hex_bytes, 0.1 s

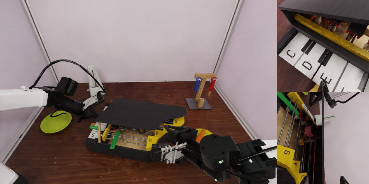R 92 417 302, -60 23 76, 7 -94 34, 43. L -202 522 478, 66 72 23, 33 0 -95, 0. Camera 630, 0 62 78, 100 1 0

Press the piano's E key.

80080080080080080089A800800800800800800FFF
